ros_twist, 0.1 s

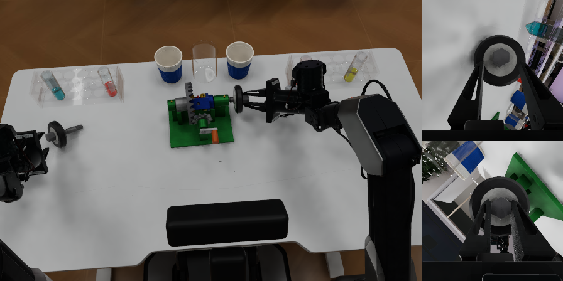R 484 -106 74, 42 81 -40, -68 -1 -74, 20. L 396 419 66, 77 2 -64, 64 5 77, 37. Camera -31 16 819, 47 -2 -88, -7 -100 -1

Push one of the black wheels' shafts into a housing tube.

right_twist: {linear: {x: 0.000, y: 0.000, z: 0.000}, angular: {x: 0.00, y: 0.00, z: 0.00}}
right_gripper: {position: 0.000}
left_twist: {linear: {x: 0.000, y: 0.000, z: 0.000}, angular: {x: 0.00, y: 0.00, z: 0.00}}
left_gripper: {position: 0.036}
